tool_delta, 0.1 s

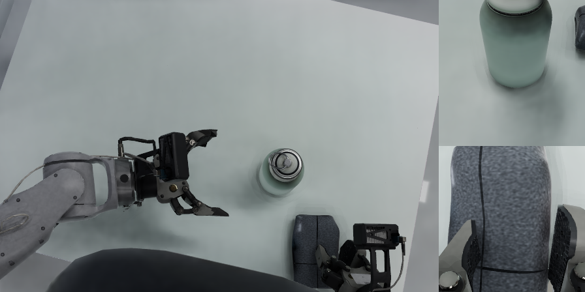R 192 950 15, -31 71 64, 92 40 1, 45. L 9 879 138, 98 17 13, 13 0 -99, 120. Camera 990, 0 98 20, 100 0 0

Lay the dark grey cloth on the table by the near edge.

R503500497500500501524 L500500500500500500501
